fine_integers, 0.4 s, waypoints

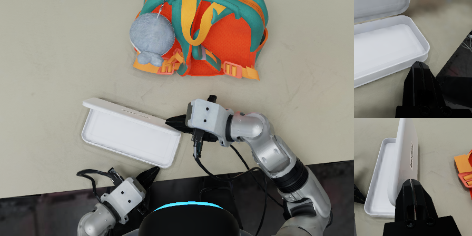R 246 22 91, 15 89 -43, 99 -17 -1, 0. L 155 57 14, 65 -66 -37, -71 -70 0, 0. Camera 115 10 914, 17 0 -99, 1 -100 0
24605,2192,9112,-16816,-14123,-10516,0,15545,5684,1431,21155,-8906,14357,0

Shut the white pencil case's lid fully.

20639,3545,6965,-16791,-14101,-10477,0,15397,5692,1313,21252,-8865,14298,0
